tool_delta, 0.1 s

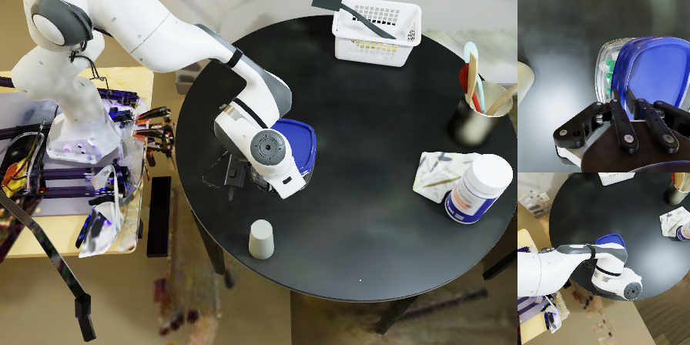R 43 1088 661, 8 91 42, 18 -42 89, 17. Camera 1241, 0 86 51, 100 1 0

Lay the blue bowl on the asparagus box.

R496499502500500500483
